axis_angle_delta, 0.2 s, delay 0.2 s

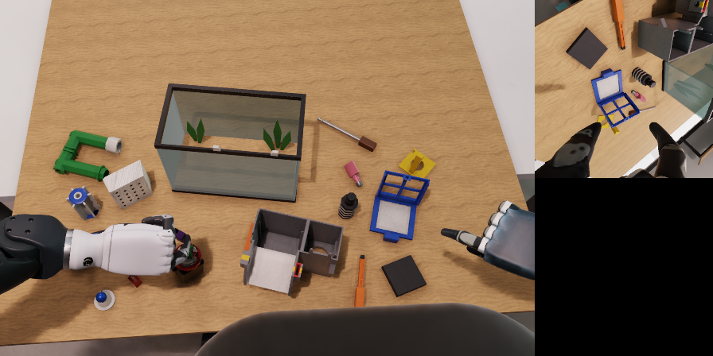R 340 -254 207, 49 34 -80, 29 80 52, 46, tips 11 87 175, 12 148 182, -3 97 122, -22 100 124, -41 101 123. L 392 154 148, 65 -48 -59, -57 -82 5, 12, tips -10 101 173, -10 135 185, 4 98 123, 23 100 124, 41 103 123. Camera 109 34 886, 45 -2 -89, -5 -100 0

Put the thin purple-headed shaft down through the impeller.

right position: 0.0 0.0 0.0; gripper: 5.0; thumb: 0.0 0.1 0.0; index: 0.0 -0.1 0.0
left position: 0.0 0.2 0.6; rotation: 0.64 0.65 0.42 0.3; gripper: 0.0; thumb: 0.0 0.0 0.0; index: 0.0 0.0 0.0; little: 0.0 0.0 0.0
